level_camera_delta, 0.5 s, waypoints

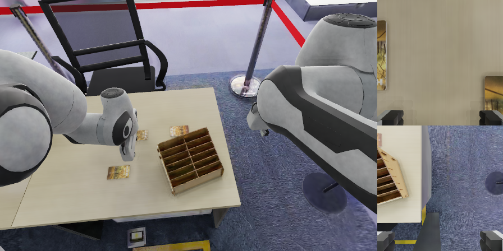R 239 428 297, 2 100 0, 100 -2 9, 78. L -238 705 416, 1 100 -8, -8 8 99, 69. Camera 739, -1 81 59, 100 1 0

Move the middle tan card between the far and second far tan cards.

R500500500 L450493400509500500503
